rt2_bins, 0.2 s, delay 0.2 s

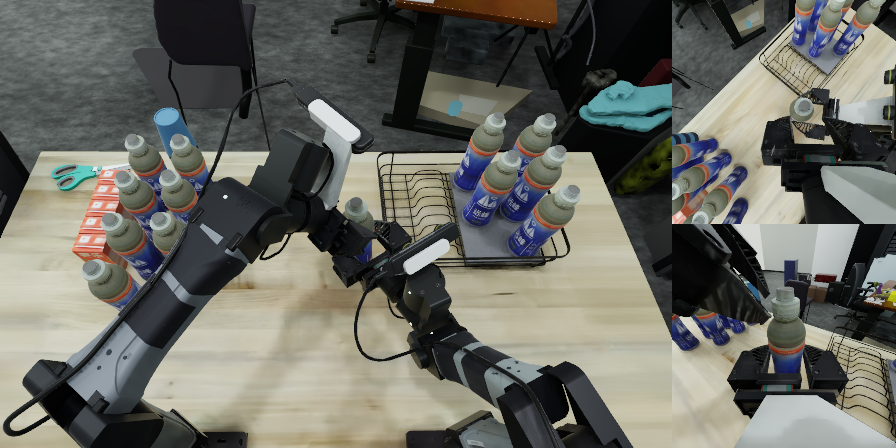R 368 -53 178, 84 54 -12, 54 -84 0, 63. L 345 -35 286, 43 -51 -74, -76 -65 0, 69. Camera -2 -5 848, 50 -2 -86, -1 -100 1

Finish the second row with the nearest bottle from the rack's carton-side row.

0 128 128 128 128 128 128 194 133 122 127 125 132 133 69
